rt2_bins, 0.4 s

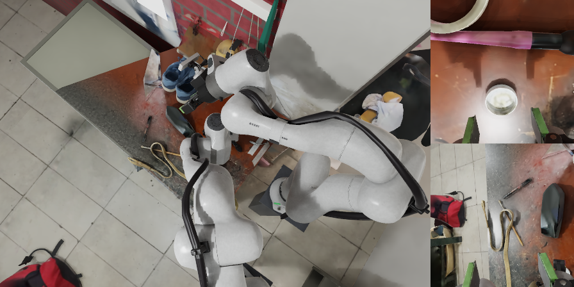R 494 -210 418, 45 36 -82, 2 -92 -39, 64. L 382 -222 51, 0 0 -100, -99 12 0, 57. Camera 215 40 1373, 13 -19 -97, -82 -58 1

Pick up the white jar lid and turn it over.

0 128 128 128 128 128 127 69 129 127 124 130 129 126 89
